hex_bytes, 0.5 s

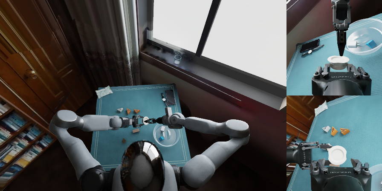R 12 1205 540, -64 71 29, 77 57 30, 76. L -23 1229 554, 68 65 34, 4 43 -90, 48. Camera 1357, -2 84 55, 100 2 0

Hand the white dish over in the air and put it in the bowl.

8018027FA8008008003F27FE8007FF800800800B28
